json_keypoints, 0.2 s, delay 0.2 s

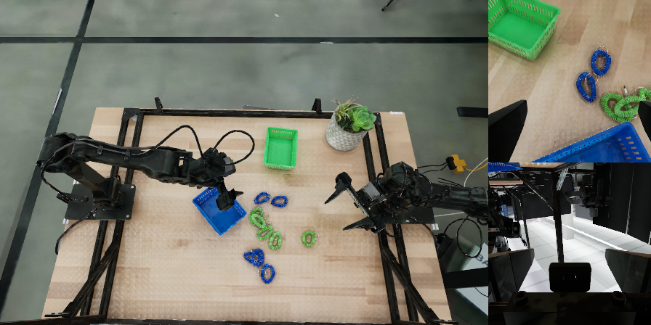R -77 -240 190, -49 87 -2, -87 -49 4, 80. L 26 48 169, 19 -67 -72, -95 -32 5, 80. Camera -308 18 1030, 42 1 -91, 2 -100 0
{"right": {"points": [-18.2, -344.4, 193.1, -33.4, -215.4, 188.3, -120.4, -264.1, 192.7]}, "left": {"points": [3.4, 128.5, 255.0, -20.7, 32.4, 170.9, 73.6, 64.6, 166.3]}}

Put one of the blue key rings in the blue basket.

{"right": {"points": [-18.2, -344.4, 192.9, -33.4, -215.4, 188.0, -120.4, -264.1, 192.4]}, "left": {"points": [3.2, 57.3, 205.5, -23.2, -21.2, 105.3, 70.0, 14.3, 102.6]}}
